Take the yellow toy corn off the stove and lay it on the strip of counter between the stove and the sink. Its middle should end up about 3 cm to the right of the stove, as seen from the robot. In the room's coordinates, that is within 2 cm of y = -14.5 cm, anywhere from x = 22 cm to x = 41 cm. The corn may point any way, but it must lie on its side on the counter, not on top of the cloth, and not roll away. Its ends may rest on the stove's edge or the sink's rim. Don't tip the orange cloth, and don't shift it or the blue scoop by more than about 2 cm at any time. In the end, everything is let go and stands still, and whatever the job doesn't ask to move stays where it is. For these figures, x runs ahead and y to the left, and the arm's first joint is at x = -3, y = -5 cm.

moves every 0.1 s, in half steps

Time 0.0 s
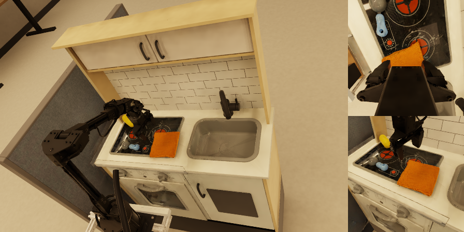C543 R419672411496599515445510417056

R485500516502514504500
R472502529505532509500
R458504543507534511500
R446508552505530509500
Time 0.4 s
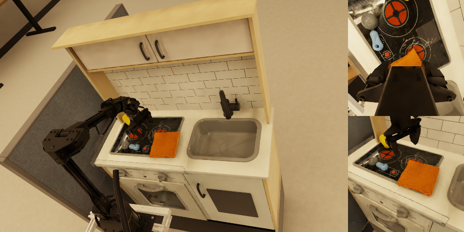C543 R415671417496598519429511430056

R452506544504522508500
R451508543504520508500
R451508548505524509500
R454508545504522508500
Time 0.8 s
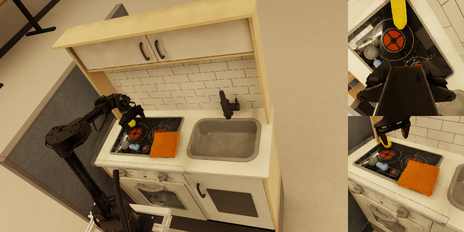C543 R405672426494597524418509443056

R452510544503522510500
R447512550504526508500
R452512544502522507500
R456514539502518507500
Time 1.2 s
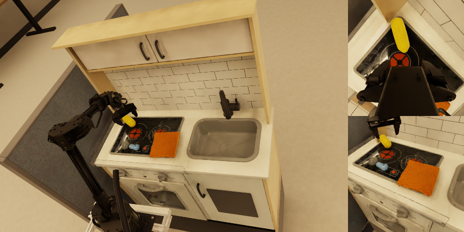C543 R396673435493596527410505458056

R463512537503518505500
R468512533503516505500
R474512526502514504500
R485510516500510503500
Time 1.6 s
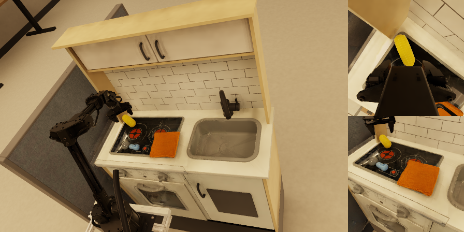C543 R390674440493595530406504467056

R487508513502510504500
R489510514501514506500
R489508514502512504500
R490508513500512503500
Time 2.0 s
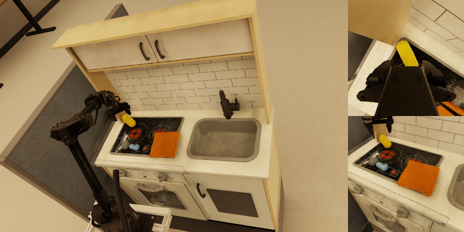C543 R388675443493594532403502474056

R491508511500512503500
R491508511502510504500
R493508509502510504500
R497508507500508503500
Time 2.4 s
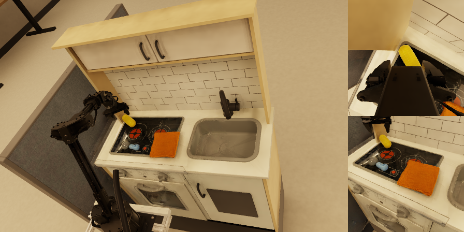C543 R386675444494594533402500480056

R502506504
R503504502
R502504501
R503504500
R504504501
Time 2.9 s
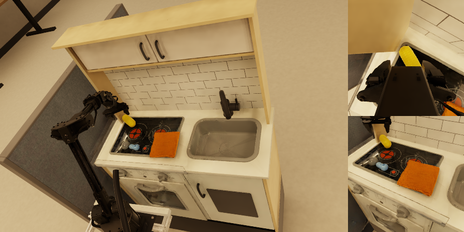C543 R386676445494594534402500481056

R502504501
R502502501
hold
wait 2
R506502502496486499500
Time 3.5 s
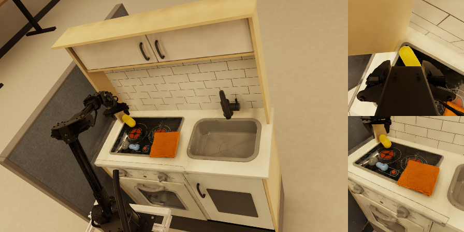C543 R386676445494594534402501479056

R510506503491470495500
R515508504488466496500
R514514501485466496500
R519518502485466496500
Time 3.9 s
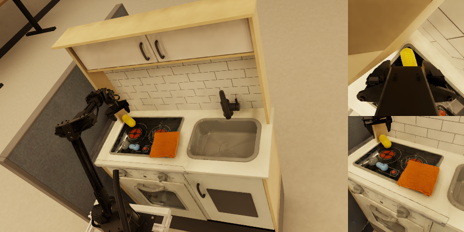C543 R385677447490596526412504453056

R516522500485466496500
R508526499485466496500
R505528497485466496500
R504526495491482498500
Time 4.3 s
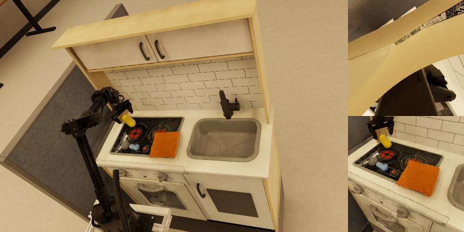C543 R386682447490598515425503433056

R504526495
R502520497
R502518497
R504520495
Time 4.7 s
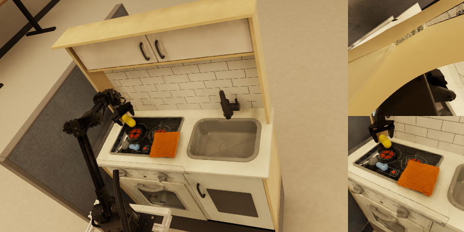C543 R386685447490598514426502433056

R502518497
R504516495
R504516495
R504512495
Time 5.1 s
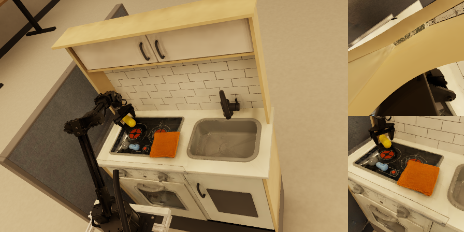C543 R386688447490599514426502433056

R504510495
R504506498499500502461
R504504498499500502461
R502502497499500502474
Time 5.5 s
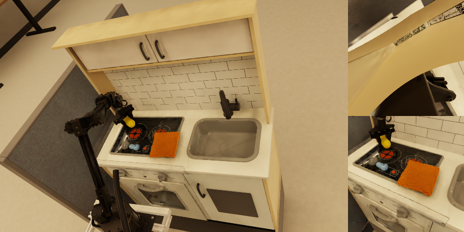C543 R386688447490599514426502433030

R504502498499500502488
R502502497499500502489
R502502497500500500489
R502502497
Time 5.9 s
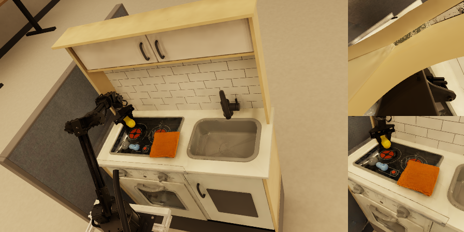C543 R386688447489598514426501433029

R501484498
R503468500
R514434496
R525406492
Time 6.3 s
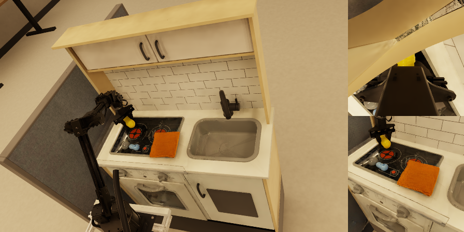C543 R388685445489599510426498433029

R520420501
R511456506506500499490
R502486501
R499490502
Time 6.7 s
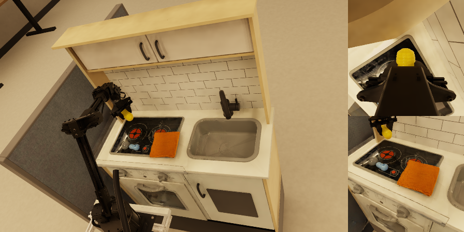C543 R390677446489599513425500433029

R499490502
R499490502
R499494502
hold
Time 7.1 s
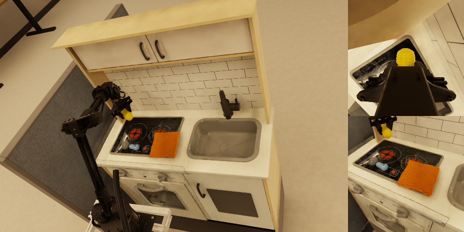C543 R390677446489599513425500433029

hold
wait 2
R526500490500516500490
R551500482500534500490
R570500477501538498490
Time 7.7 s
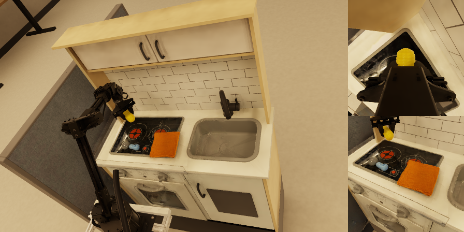C543 R394677443490599511418498442029

R583496479504534498490
R577494480503530500490
R576496479503530500490
R577498477503532500490
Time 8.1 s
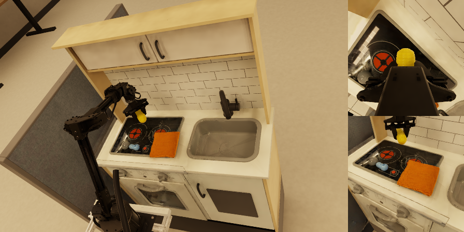C543 R409677439492599513409498459029

R577496477504530498490
R580496477504530498490
R581498475501532498490
R577498474501532498490
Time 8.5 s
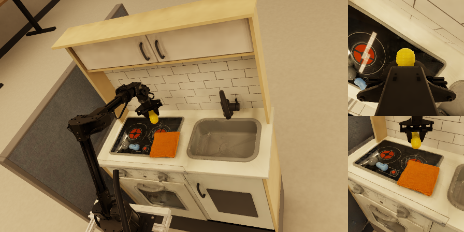C543 R423677434495599515403498477029

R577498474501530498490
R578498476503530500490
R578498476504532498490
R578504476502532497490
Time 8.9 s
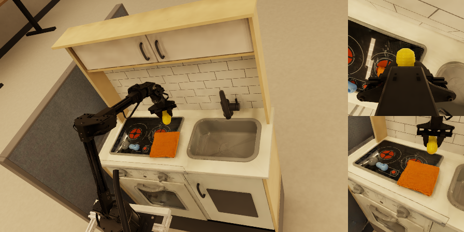C543 R437677430498599516400499496026

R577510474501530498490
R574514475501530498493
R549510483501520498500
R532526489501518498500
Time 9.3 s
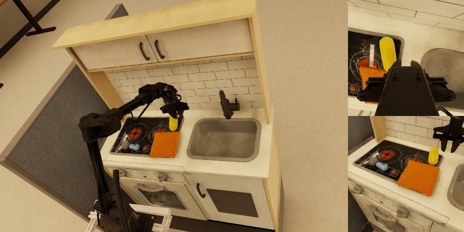C543 R448678426502598518401500512018

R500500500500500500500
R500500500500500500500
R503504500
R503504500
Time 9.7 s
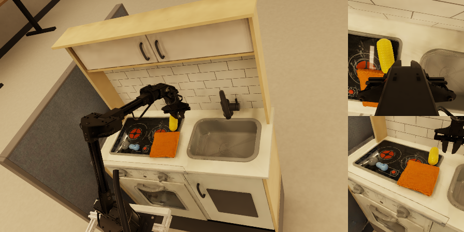C543 R448678426502598518401500513018

hold
R486502504494498501539
R473502509486496502539
R462500516484492500525
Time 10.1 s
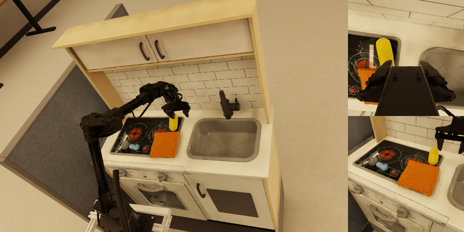C543 R448677426502599514401500514052

R451504520483490502507
R449506518480488502500
R459506516482488501500
R474526510490494500500
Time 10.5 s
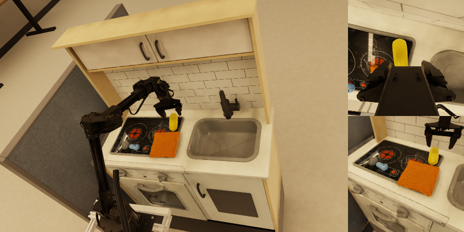C543 R441677429500600503400500507055

R486548504
R496560499
R497562498
R494550498
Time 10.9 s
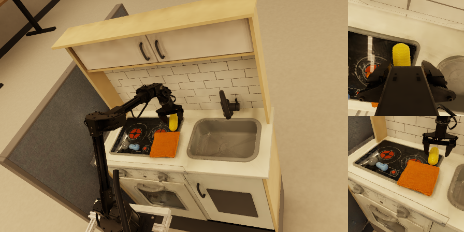C543 R440686429500600502400500507056

R494540498
R496524499497500500462
R496514499497500500462
R496510499499500502475
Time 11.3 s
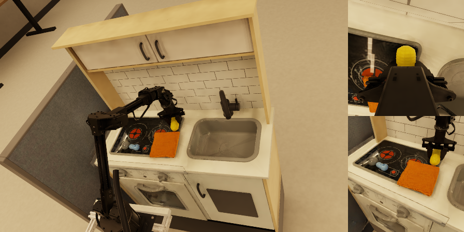C543 R440689429500600501400500507030

R496508499500500500488
R496508499498500499489
R497508500500500500489
R497508500
R497492500
R497474498
R511436496
R521402493
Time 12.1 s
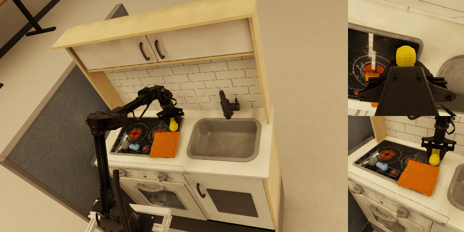C543 R439685428498600497400499506029

R520420501
R515454504505500497490
R506484499
R506490499
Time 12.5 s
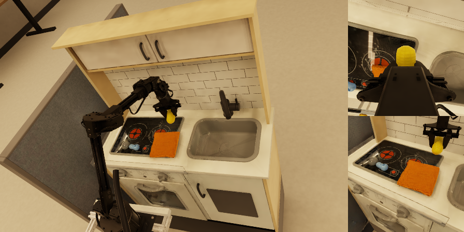C543 R440678429500600500400500506029

R506490499
R506490499
R504494498
R503496500
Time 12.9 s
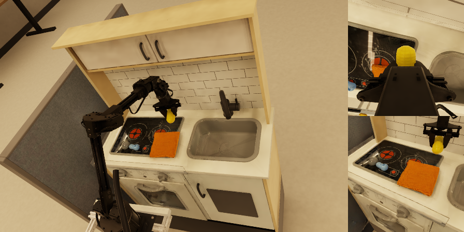C543 R440677429500600500400500505029

R504498498
R503498500
hold
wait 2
R527504488501514498490
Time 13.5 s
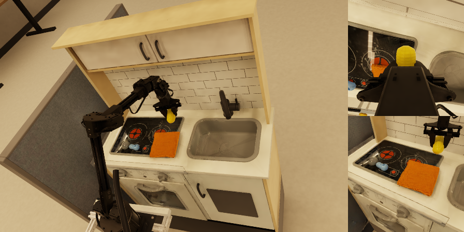C543 R441677429500600500400500506029

R556512478500526500490
R546512481500522500490
R537528486500518500490
R525540492500516500490
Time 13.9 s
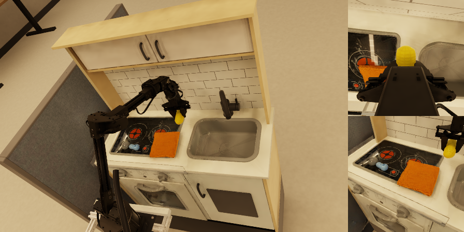C543 R449678425500600500402500519029

R521548493500516500490
R517544491499514502490
R512534492499512502490
R504530495500508500490
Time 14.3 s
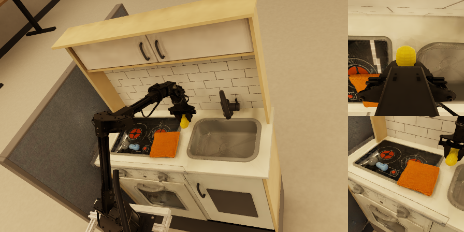C543 R452684424501600501403500526029

R500528497
R498528499
R498526499
R498524499
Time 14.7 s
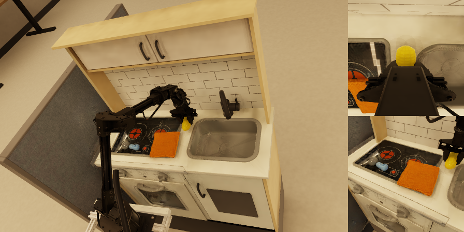C543 R452688424501600501404501527029

R498524499
R498522499
R497518498
R498512499
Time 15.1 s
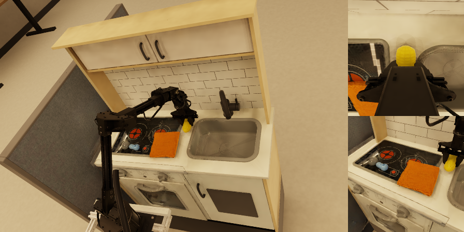C543 R452690424501600501404501527029

R498510499
R498508499
R498510499
R498508499
R498508499
R498506499
R498506499
R498504499
R500504500
R500504500
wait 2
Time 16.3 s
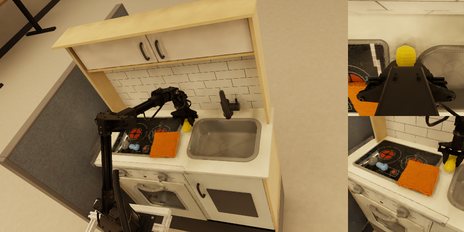C543 R453690424501600501404501527029

R500502500499500502518
R500502500499500502518
R497502500499498502513
hold
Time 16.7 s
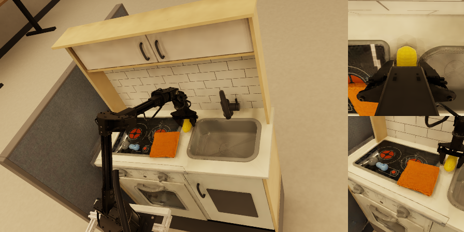C543 R452690425501600501404500527045

hold
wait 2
R501466498
R501436498
R474410497503500500511
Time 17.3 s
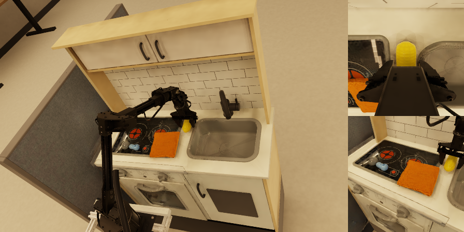C543 R452690423498600497404499528046

R443390501505500497510
R454414507508500496506
R475458508505496497500
R485484506
